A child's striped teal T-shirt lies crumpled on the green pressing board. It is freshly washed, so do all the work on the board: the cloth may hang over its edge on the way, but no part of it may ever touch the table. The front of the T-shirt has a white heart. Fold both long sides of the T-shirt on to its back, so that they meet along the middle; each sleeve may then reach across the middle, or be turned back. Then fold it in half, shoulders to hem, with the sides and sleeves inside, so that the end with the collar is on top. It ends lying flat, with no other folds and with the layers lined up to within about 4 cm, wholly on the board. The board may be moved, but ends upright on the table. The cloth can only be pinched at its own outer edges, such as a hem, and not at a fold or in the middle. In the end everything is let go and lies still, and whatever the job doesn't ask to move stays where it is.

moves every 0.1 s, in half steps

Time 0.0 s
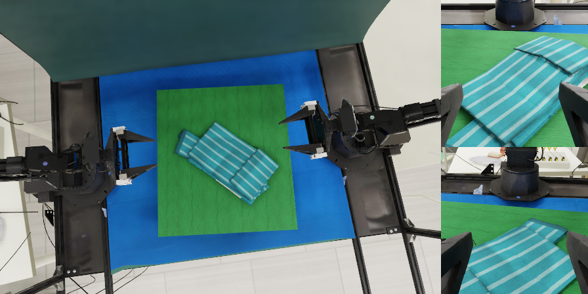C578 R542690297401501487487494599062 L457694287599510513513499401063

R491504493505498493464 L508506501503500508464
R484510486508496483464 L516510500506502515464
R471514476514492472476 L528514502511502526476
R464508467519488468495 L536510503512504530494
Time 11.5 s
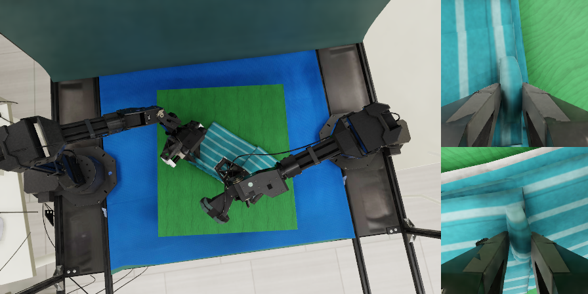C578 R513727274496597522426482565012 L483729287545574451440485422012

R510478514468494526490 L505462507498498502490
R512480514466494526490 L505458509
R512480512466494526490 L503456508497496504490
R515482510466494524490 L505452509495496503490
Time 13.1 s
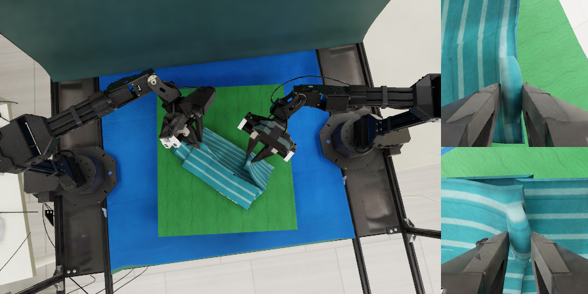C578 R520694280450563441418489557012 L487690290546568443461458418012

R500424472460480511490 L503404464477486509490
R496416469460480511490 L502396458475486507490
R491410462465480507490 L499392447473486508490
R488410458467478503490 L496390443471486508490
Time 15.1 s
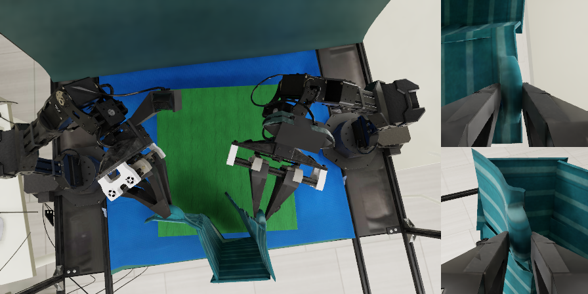C578 R516619246472520406404496528012 L482614249558528423496407463012

R485516492497498494490 L512506500
R493510493 L506504499
R499504496
R499506496
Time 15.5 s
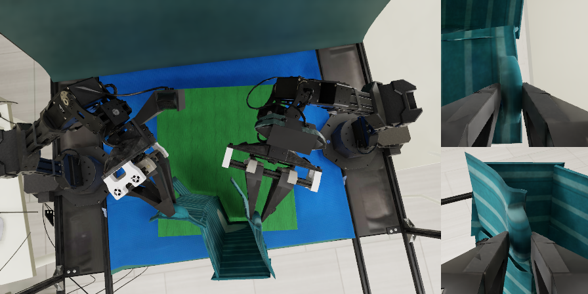C578 R515620245473520406404498527012 L483614249558528424497407463012

R498506498
R498504498
hold
hold
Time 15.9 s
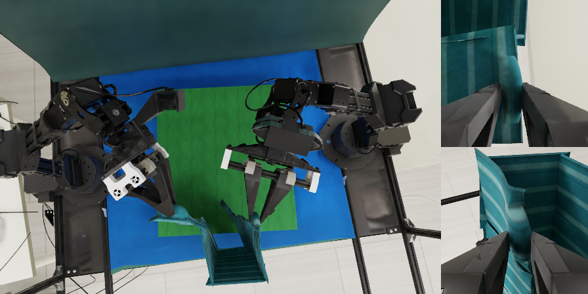C578 R515621245473520406404499527012 L483614249558528424496407463012

hold
hold
hold
hold
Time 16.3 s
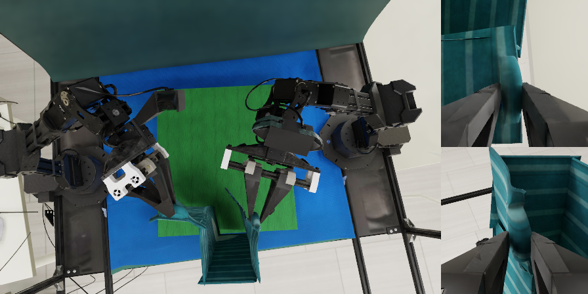C578 R515621245473520406404499527012 L483614249558528424496407463012

hold
hold
hold
hold
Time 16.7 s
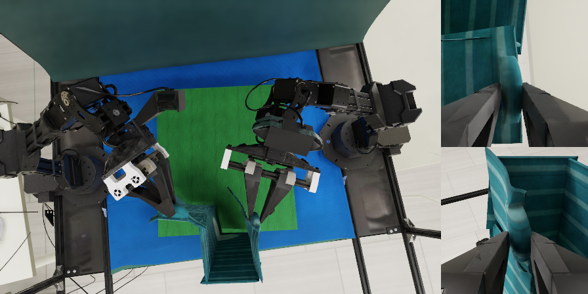C578 R515621245473520406404499527012 L483614249558528424496407463012

hold
hold
hold
hold
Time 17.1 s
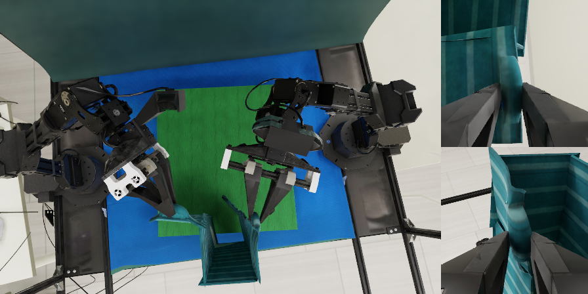C578 R515621245473520406404499527012 L483614249558528424496407463012

hold
hold
hold
hold
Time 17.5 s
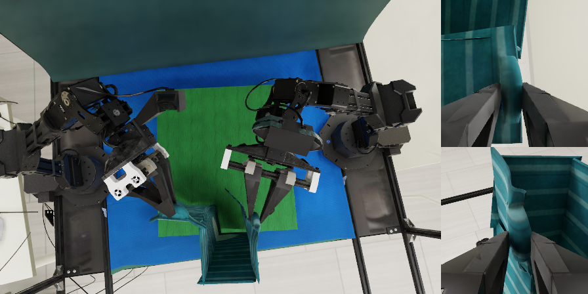C578 R515621245473520406404499527012 L483614249558528424496407463012

hold
hold
hold
hold
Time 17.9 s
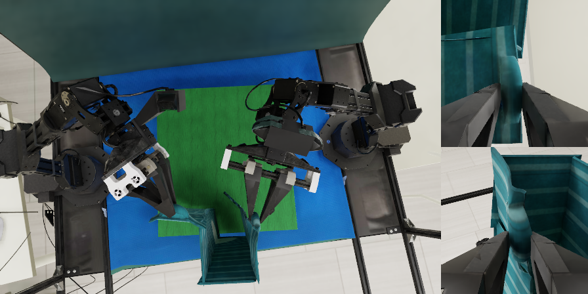C578 R515621245473520406404499527012 L483614249558528424496407463012

hold
hold
hold
hold
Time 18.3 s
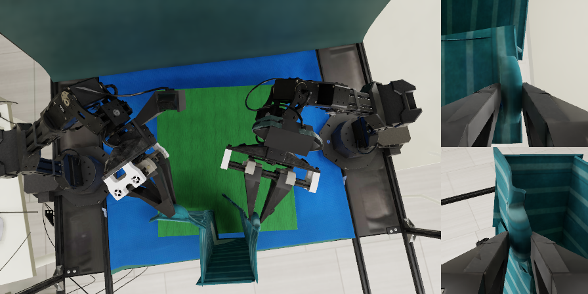C578 R515621245473520406404499527012 L483614249558528424496407463012

hold
hold
hold
hold
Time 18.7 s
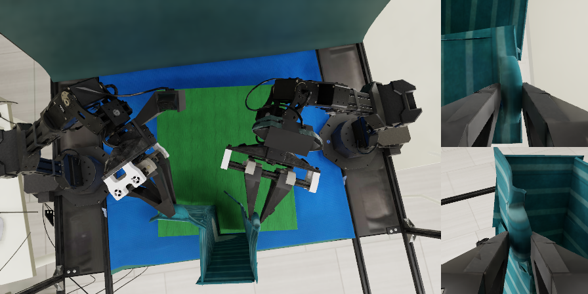C578 R515621245473520406404499527011 L483614249558528424496407463012

hold
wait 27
R515500492500516500490 L496498487502498500490
R527500482500530500490 L491500477504496501490
R544498474502538500490 L488498470506494499490
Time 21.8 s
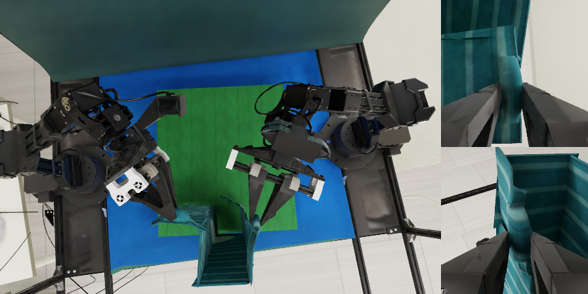C578 R516621243463520409407499538011 L483615247558530425498408462012

R550494473500538500490 L480494467506494497490
R544502478500538500490 L480492471506492497490
R539504481500538500490 L484494473504492499490
R535506483502538500490 L485494476504492499490
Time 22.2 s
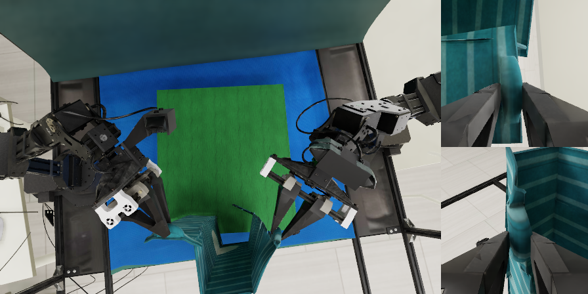C578 R522620239445519418417500556011 L481615242561532427498409459012

R532506484502536500490 L483494477504494499490
R532506484504534503490 L485494480504494499490
R528506486504532503490 L487494480504492499490
R528506486506532503490 L485494478505492497490
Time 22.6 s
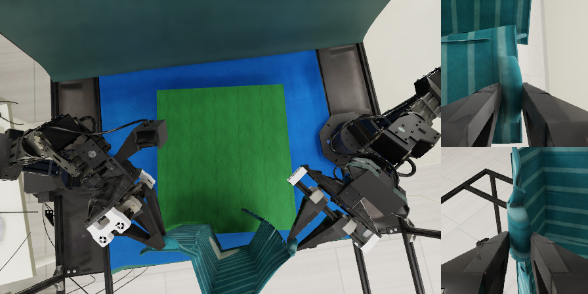C578 R529620235429520433432502573011 L479615237563534430500410456012

R526504486506534503490 L485494478505494497490
R528506486505534505490 L485494480505494497490
R530504488507536505490 L485494480504492499490
R532502488507538505490 L485494478506492499490
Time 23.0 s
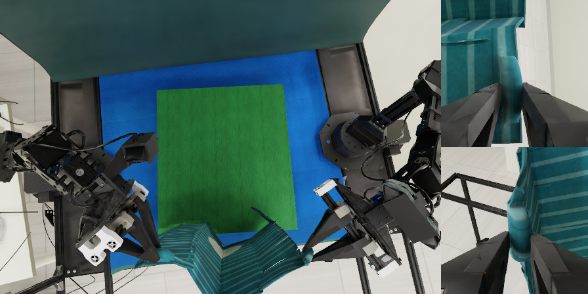C578 R535621231417521448447503585011 L477615232565536433502411454012

R530502488507540505490 L483492475506492497490
R526498486507538507490 L485490478505492495490
R522496487507536507490 L482484481503492494490
R519496491505532507490 L486486486503494494490
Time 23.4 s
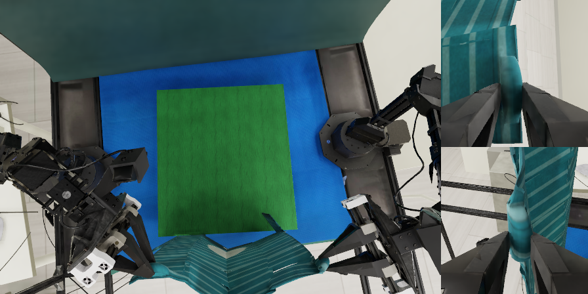C578 R541622228409522466465501594011 L475616227567538436503412452012

R508494497503522505490 L491490495503496496490
R508494499501518504490 L492488497503496496490
R506492501501518504490 L492486499501494496490
R511496493501518504490 L491486495503494496490
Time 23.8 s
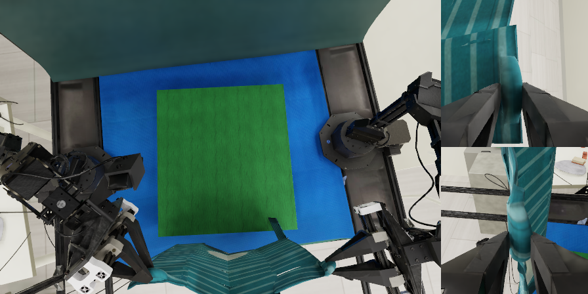C578 R543622227406523475475500597011 L475616225568539438504413450012

R511496491501518504490 L491486493501496496490
R511494495501518504490 L491488495501496494490
R508494497501516504490 L494490497501496496490
R504492501501512506490 L494488501
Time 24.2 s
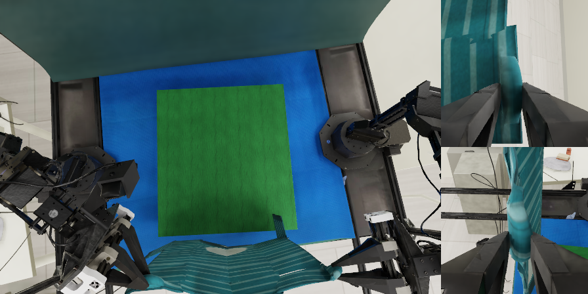C578 R545622225404523483482499598011 L474615223568539438504414450012

R502494502499508506490 L497492504
R497494506499506504490 L497490506
R497494504501504504490 L497490506
R497492504501504504490 L497488506
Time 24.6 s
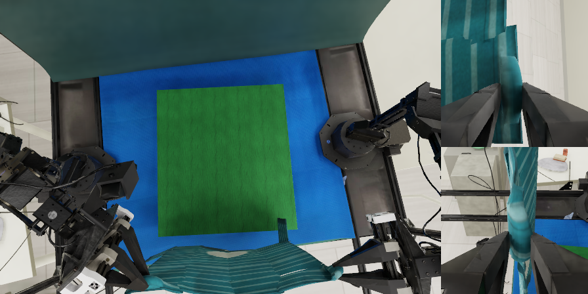C578 R545622226404523484484500599011 L474615223569539439504414450012

R497494504501504504490 L497492506
R500496502 L497494504
R500496502 L498494502
L498496502
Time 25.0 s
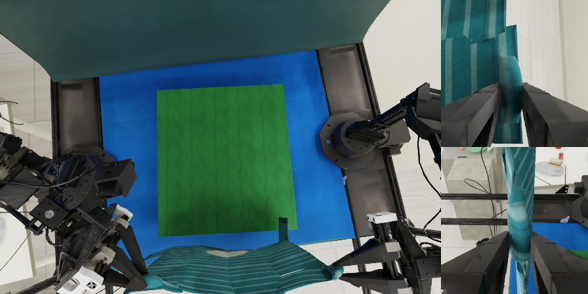C578 R545621226403521485485499599011 L473614224569538439504414450012

hold
hold
hold
hold
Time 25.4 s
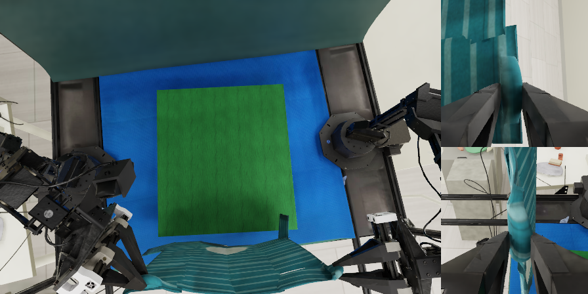C578 R545621226403521486485499599011 L473614224569538439503413450012

hold
hold
hold
hold
